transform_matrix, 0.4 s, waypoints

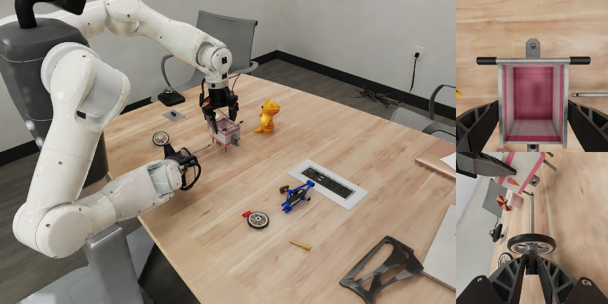R 284 -66 50, 71 60 -38, -2 -52 -85, 14. L 482 -70 100, 0 -15 -99, -100 7 -1, 70. Camera -241 -856 752, 56 59 -58, 72 -69 0
right matrix: 0.708 -0.023 0.706 0.284 -0.611 -0.522 0.596 -0.066 0.354 -0.853 -0.384 0.050; gripper: 0.014
left matrix: -0.069 -0.998 0.004 0.482 -0.987 0.068 -0.148 -0.070 0.148 -0.014 -0.989 0.100; gripper: 0.070

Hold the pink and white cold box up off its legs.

right matrix: 0.709 -0.019 0.705 0.298 -0.607 -0.526 0.596 -0.069 0.359 -0.850 -0.385 0.049; gripper: 0.000
left matrix: -0.066 -0.998 0.003 0.482 -0.987 0.065 -0.149 -0.070 0.148 -0.013 -0.989 0.100; gripper: 0.028
